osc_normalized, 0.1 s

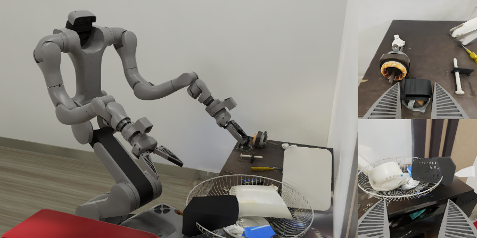R 516 -224 152, 90 0 -43, 1 -100 1, 119. L 428 400 55, 65 29 -70, 41 -91 0, 66. Base. Camera 1410 -1158 820, -63 70 -34, 74 67 0

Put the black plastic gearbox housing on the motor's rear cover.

[0.000, 0.000, 0.000, 0.000, 0.000, 0.000, -0.99, 0.000, 0.000, 0.000, 0.000, 0.000, 0.000, -0.37, 0.000, 0.000, 0.000]
